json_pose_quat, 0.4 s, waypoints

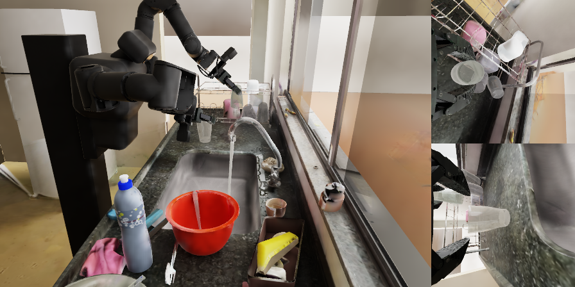R 308 169 229, 23 84 -50, -96 26 -1, 90. L 461 367 330, 56 47 -68, 50 -85 -18, 53. Camera 488 -1135 662, -9 92 -38, 100 9 0
{"right": {"position": [0.308, 0.169, 0.229], "rotation": [0.400, -0.526, 0.686, 0.302], "gripper": 0.090}, "left": {"position": [0.461, 0.367, 0.330], "rotation": [0.183, -0.893, -0.207, -0.356], "gripper": 0.053}}

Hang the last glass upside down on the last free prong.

{"right": {"position": [0.314, 0.207, 0.204], "rotation": [0.397, -0.527, 0.687, 0.305], "gripper": 0.086}, "left": {"position": [0.459, 0.375, 0.287], "rotation": [0.183, -0.894, -0.207, -0.352], "gripper": 0.032}}
